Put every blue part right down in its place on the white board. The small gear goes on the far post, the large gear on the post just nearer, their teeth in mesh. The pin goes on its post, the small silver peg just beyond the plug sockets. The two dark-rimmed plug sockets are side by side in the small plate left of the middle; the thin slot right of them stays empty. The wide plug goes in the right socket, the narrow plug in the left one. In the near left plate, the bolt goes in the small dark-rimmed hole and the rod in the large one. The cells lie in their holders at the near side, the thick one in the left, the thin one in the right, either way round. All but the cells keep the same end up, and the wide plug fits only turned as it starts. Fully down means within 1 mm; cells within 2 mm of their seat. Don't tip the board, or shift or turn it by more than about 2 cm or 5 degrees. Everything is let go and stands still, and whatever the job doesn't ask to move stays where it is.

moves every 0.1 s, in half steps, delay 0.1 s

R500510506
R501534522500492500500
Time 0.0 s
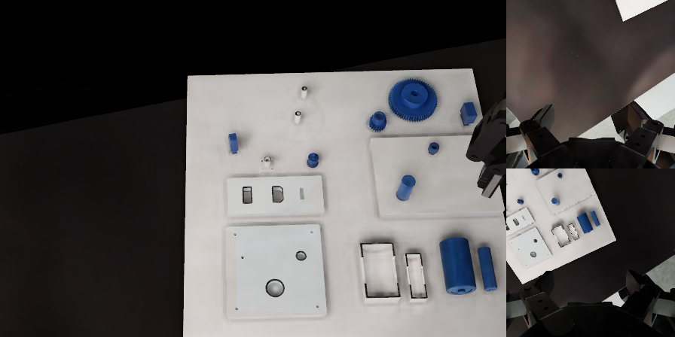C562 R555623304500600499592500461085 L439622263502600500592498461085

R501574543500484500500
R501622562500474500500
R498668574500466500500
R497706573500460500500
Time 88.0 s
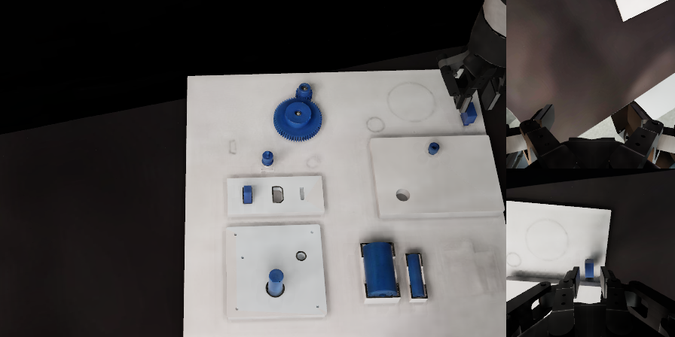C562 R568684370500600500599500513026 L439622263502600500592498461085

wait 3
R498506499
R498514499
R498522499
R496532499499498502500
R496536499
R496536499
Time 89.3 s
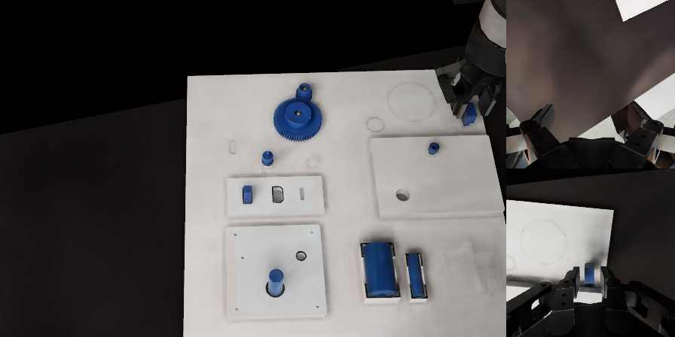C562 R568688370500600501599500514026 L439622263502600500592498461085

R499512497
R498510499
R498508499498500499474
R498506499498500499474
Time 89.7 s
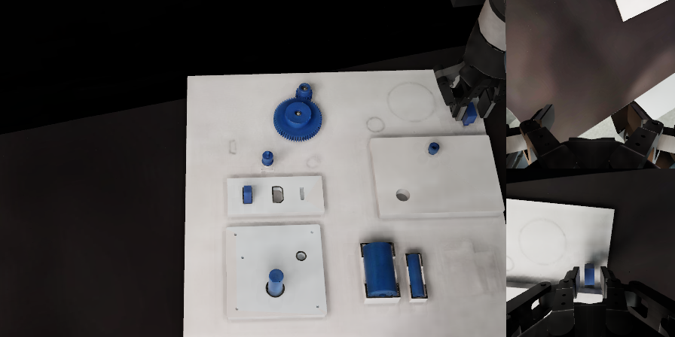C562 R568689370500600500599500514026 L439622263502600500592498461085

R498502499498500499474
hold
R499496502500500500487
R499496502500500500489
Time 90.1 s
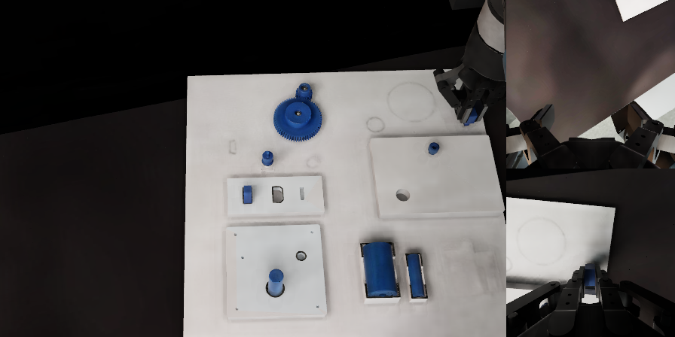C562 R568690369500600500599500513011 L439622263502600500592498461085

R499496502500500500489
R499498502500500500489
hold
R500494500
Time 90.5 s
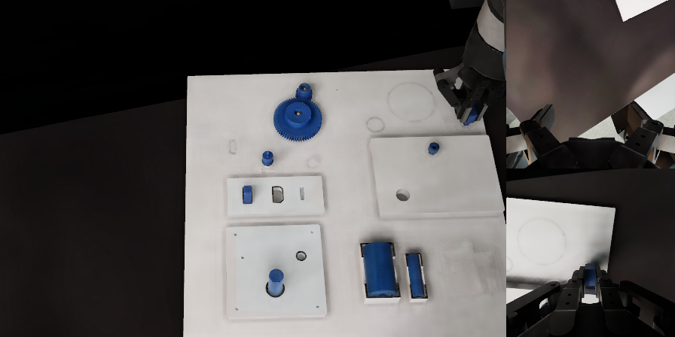C562 R568690369500600499599500513011 L439622263502600500592498461085

R500488500
R500478500
R500468500
R487460495
R473454488
R443458475503502499490
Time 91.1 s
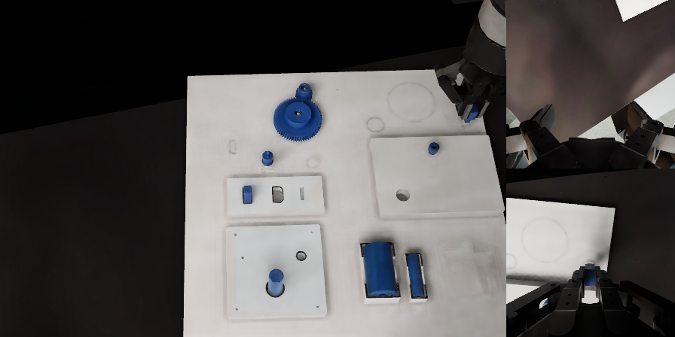C562 R567687369500600499599500513011 L439622263502600500592498461085

R418464463
R387474448503506499490
R364484435502506501490
R343490423500508500490
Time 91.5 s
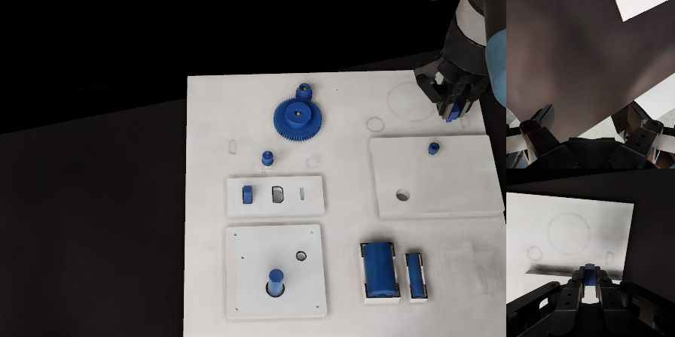C562 R558683366500600500599500512011 L439622263502600500592498461085

R329494416500508500490
R319498412500510500490
R315500411502510501490
R321506413502508501490
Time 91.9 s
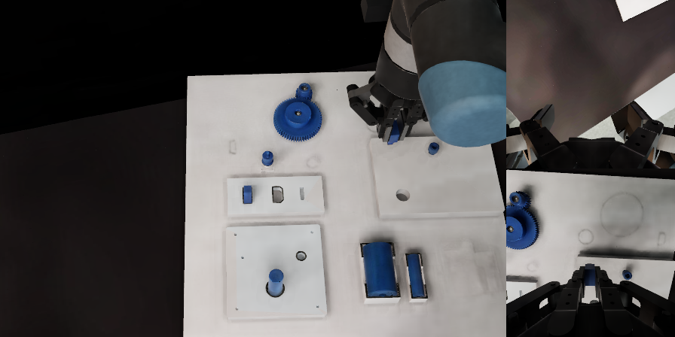C562 R539683356500600499600500509011 L439622263502600500592498461085

R329512416502508501490
R350516426502506501490
R368520435500506500490
R402522449
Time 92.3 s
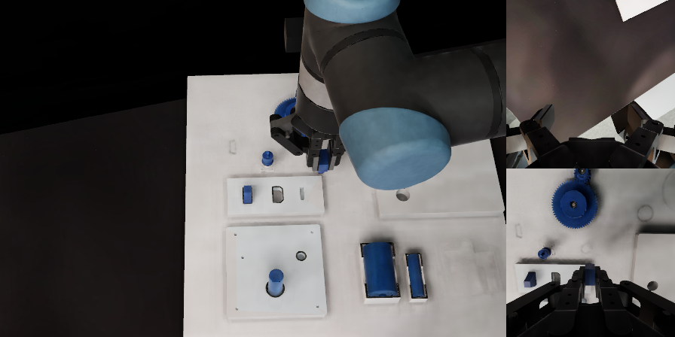C562 R518683347500600500600500506011 L439622263502600500592498461085

R429522461
R457516478
R475510487
R487506495
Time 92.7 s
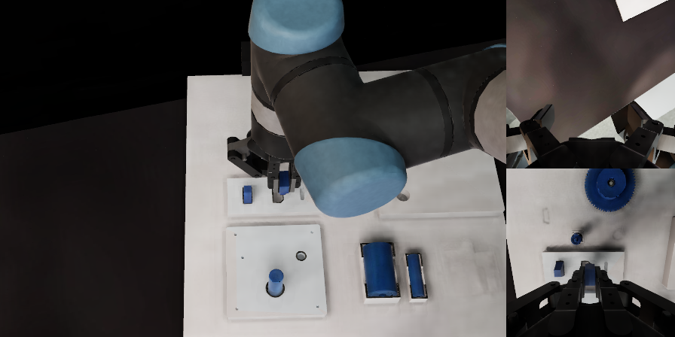C562 R508686342500600499600500504011 L439622263502600500592498461085

R494502498
hold
hold
hold
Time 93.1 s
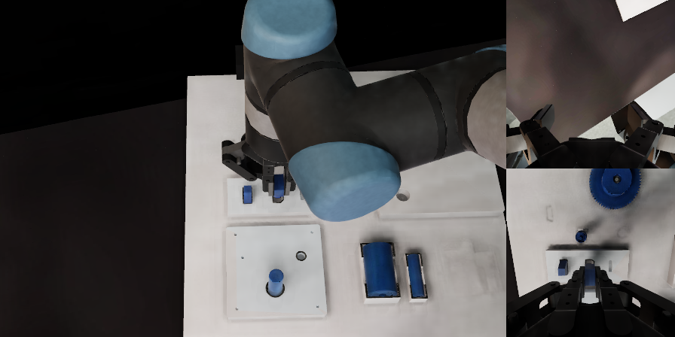C562 R507686341500600500600500504011 L439622263502600500592498461085

R500502500
R501504498
R501506498
R501508496
R501508496
R501508496
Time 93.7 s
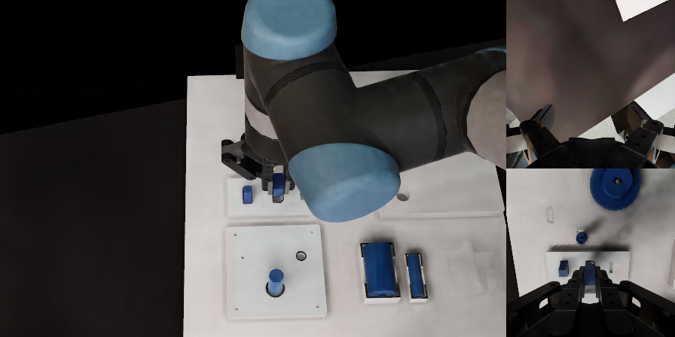C562 R507686342500600500600500504011 L439622263502600500592498461085

R501508496
R501508496
R502506494
R502506494
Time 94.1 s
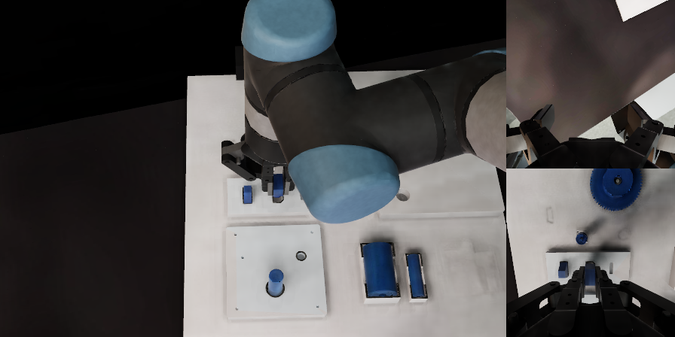C562 R507687342500600500600500504011 L439622263502600500592498461085

R502506494
R501506496
R501506496
R501506498
R500506500
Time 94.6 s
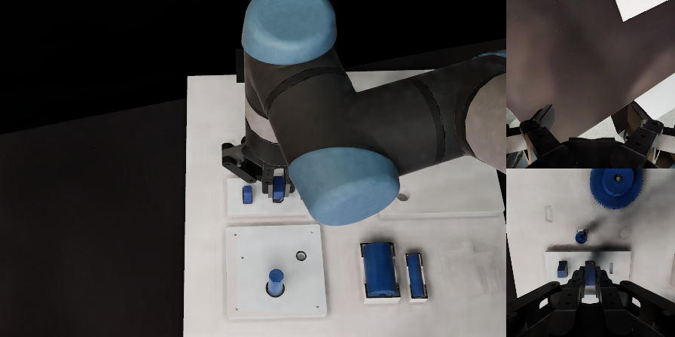C562 R507688341500600500600500504011 L439622263502600500592498461085

R500504500
R500504500
hold
R500504500
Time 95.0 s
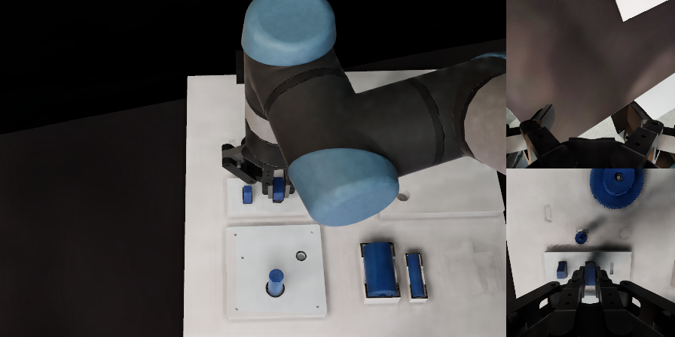C562 R507688341500600500600500504011 L439622263502600500592498461085

R500506500
R501506498
R501508498
R500508500
R500508500
R500506500
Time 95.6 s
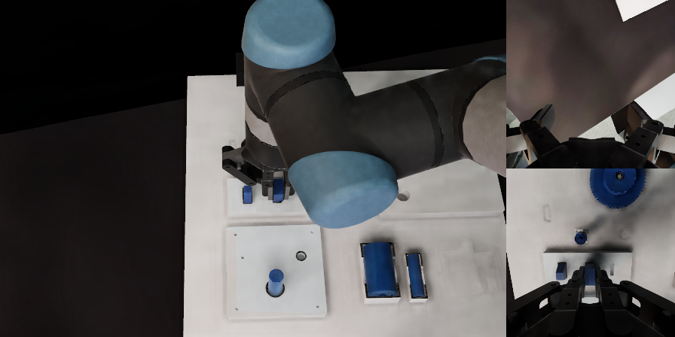C562 R507689341500600500600500504011 L439622263502600500592498461085

R500504500
hold
hold
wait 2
R500500500500502500514
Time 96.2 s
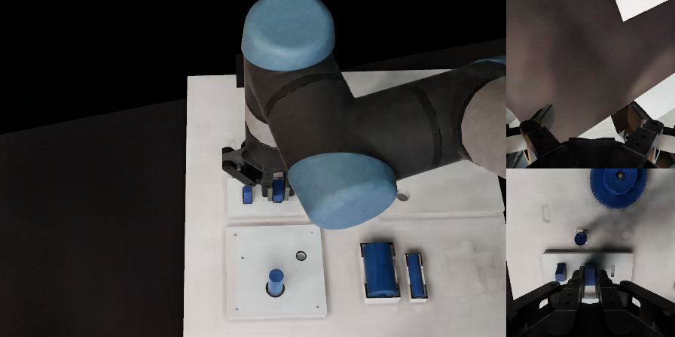C562 R507690341500600500600500504011 L439622263502600500592498461085

R500500500500502500509
R500498500500502500509
R500498500500500500509
R500492500
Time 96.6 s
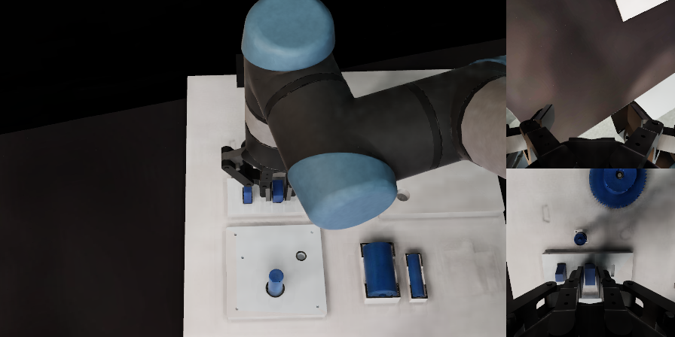C562 R507690341500600500600500503019 L439622263502600500592498461085

R500488500
R500478500
R499466502
R499458502
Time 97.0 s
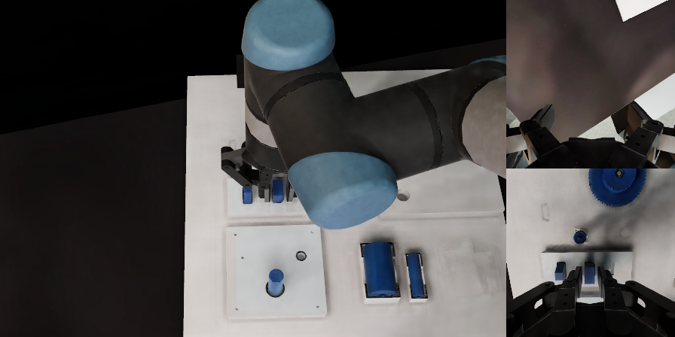C562 R507690341500600499600500503020 L439622263502600500592498461085

R499452504
R510456508
R521460512
R548468520
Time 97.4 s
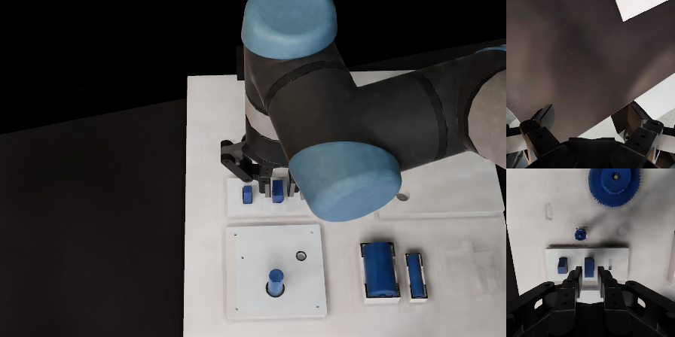C562 R507686341500600499600500504020 L439622263502600500592498461085

R573476529
R604482536
R625488542
R645492547502500501505
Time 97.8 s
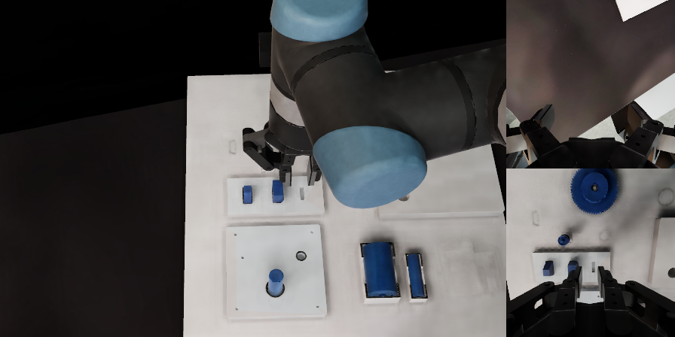C562 R515683343500600499600500504020 L439622263502600500592498461085

R659492550502500501505
R662494551502500501506
R663496549502500501506
R651500547
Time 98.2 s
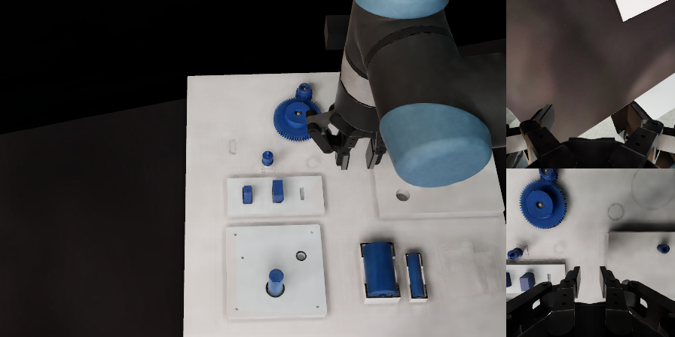C562 R533683349500600499600500504025 L439622263502600500592498461085

R642504543
R615506536
R592508527
R561506518
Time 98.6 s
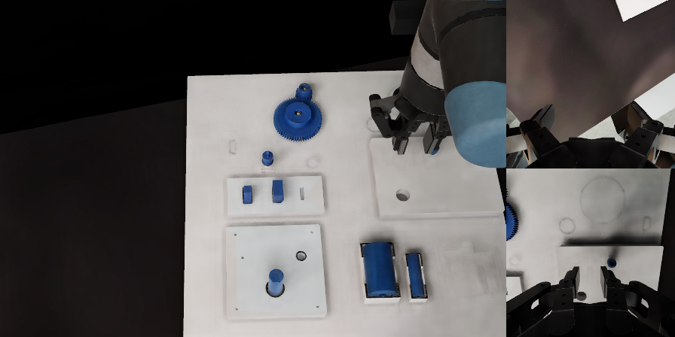C562 R549683354500600500600500504026 L439622263502600500592498461085

R538504512
R521502506
R511502504
R508500503
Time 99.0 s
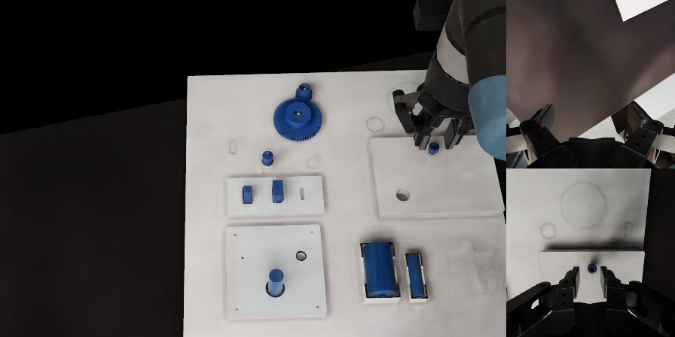C562 R554684356500600500600500504026 L439622263502600500592498461085

R506500502
R504500501
hold
hold
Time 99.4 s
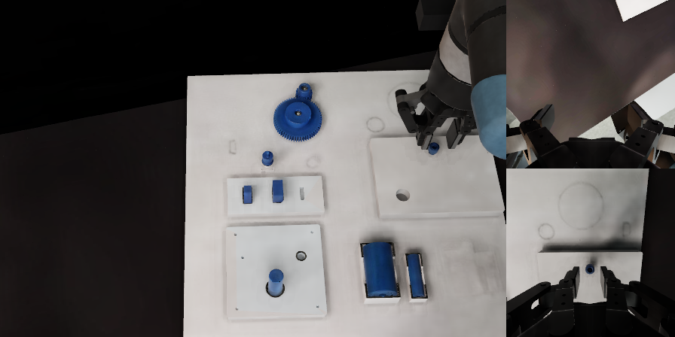C562 R555684356500600500600500504026 L439622263502600500592498461085

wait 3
R498504499
R498510499
R498516499
R498522499
R498524499
R498524499
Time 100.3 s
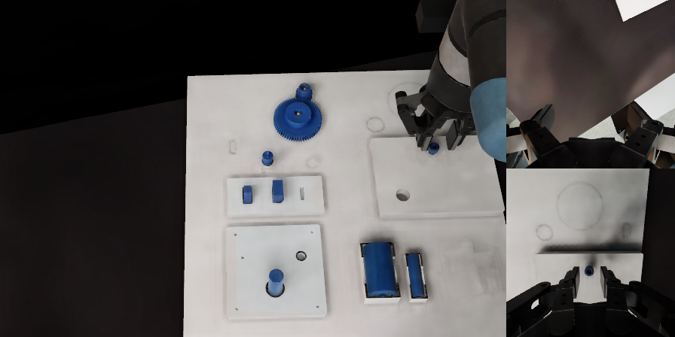C562 R555686356500600500600500504026 L439622263502600500592498461085

R499520497
R499514497
R499510497
R499506497
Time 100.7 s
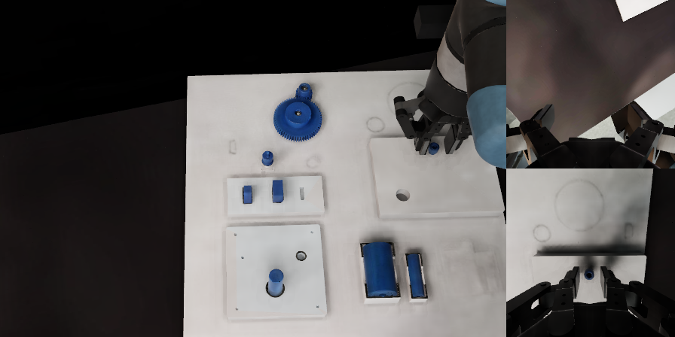C562 R555688356500600500600500504026 L439622263502600500592498461085

R498504499
hold
R498500499500500500474
R498498499500500500474
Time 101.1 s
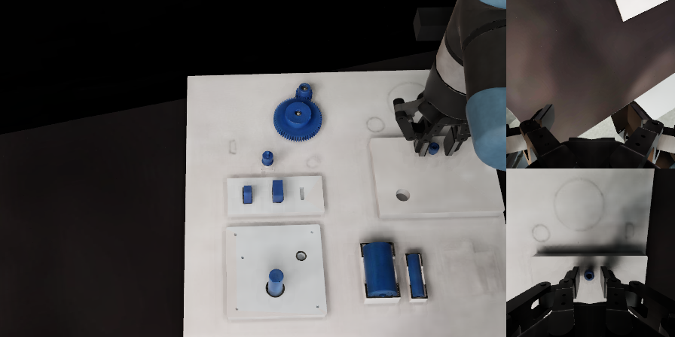C562 R555689356500600500600500504026 L439622263502600500592498461085

R498498499500500500474
hold
R498498499500500500486
R500498500500500500489
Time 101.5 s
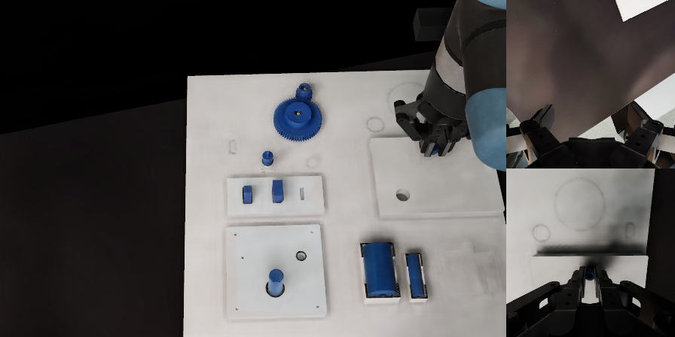C562 R555689356500600500600500504011 L439622263502600500592498461085

R500498500500500500489
R500496500500500500489
R500496500
R499492502
R499490502
R500486504
R500482504
R500480504
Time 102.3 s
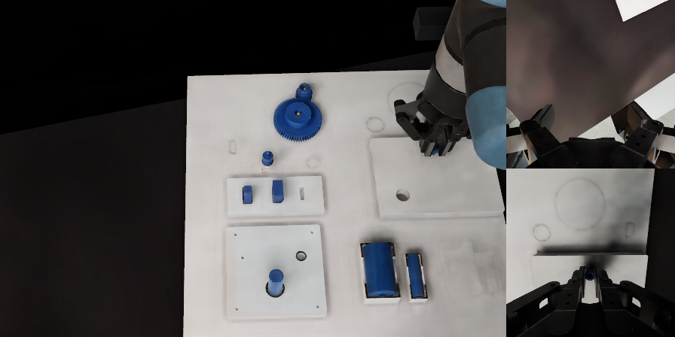C562 R555688356500600500600500504011 L439622263502600500592498461085

R500478504
R500476504
R500476504
R500470504
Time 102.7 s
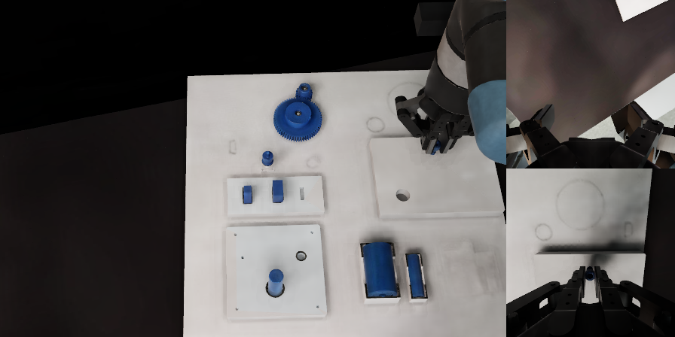C562 R555686356500600499600500504011 L439622263502600500592498461085

R500466504
R491468497
R481472489
R455480466
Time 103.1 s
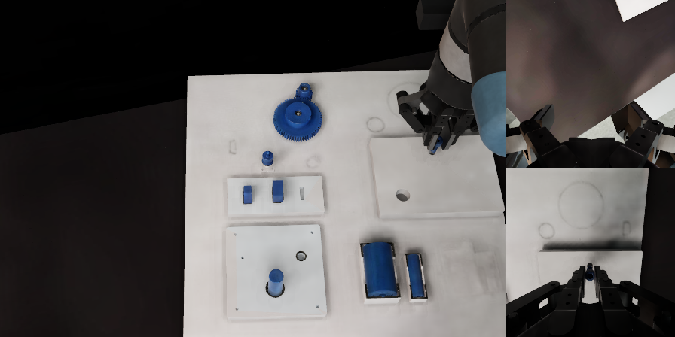C562 R555683356500600499600500504011 L439622263502600500592498461085

R433486450
R406492425
R387494407
R371496393
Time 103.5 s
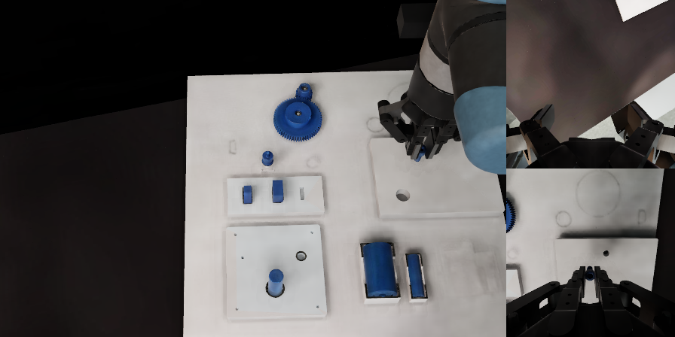C562 R548682350500600499600500504011 L439622263502600500592498461085

R361498385
R360504383
R360510383
R373516394
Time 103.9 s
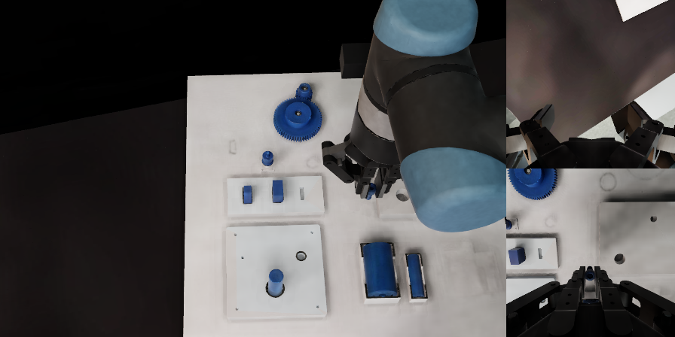C562 R531682337500600499600500504011 L439622263502600500592498461085

R386520405
R412518427
R436516447
R460510468
